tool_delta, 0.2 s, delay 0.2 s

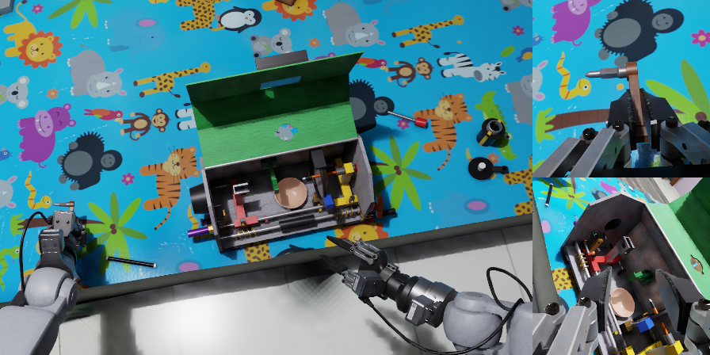R 121 1115 277, -74 38 56, 26 -60 76, 40. L -446 1282 394, -16 70 70, 98 18 4, 8. Camera 1605, 0 93 36, 100 0 0

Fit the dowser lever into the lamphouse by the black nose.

R552529509504497506499 L516532473499504526492
